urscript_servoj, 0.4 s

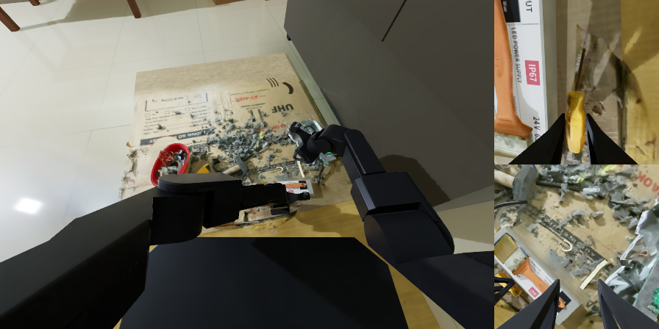R joints -28 10 9 -53 -3 48 51, 617 -161 142, 27 32 -91, 76 -65 0, 42. L joints 37 5 -98 41 29 -9 -37, 465 -91 23, 20 -18 -96, -98 -9 -19, 23. Torso joints 328. Base. Camera 220 26 745, 50 1 -86, 0 -100 -1
servoj([-0.4865, 0.1735, 0.1546, -0.9320, -0.0441, 0.8324, 0.8976]) # right
rq_move(149) # right
servoj([0.6464, 0.0882, -1.7073, 0.7141, 0.4989, -0.1625, -0.6519]) # left
rq_move(197) # left
set_torso([0.328])
set_base([0.000, 0.000, 0.0000])

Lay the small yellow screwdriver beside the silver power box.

rq_move(148) # right
servoj([0.6306, 0.1037, -1.7034, 0.7069, 0.4988, -0.1687, -0.6502]) # left
rq_move(158) # left
set_base([0.000, 0.000, 0.0007])
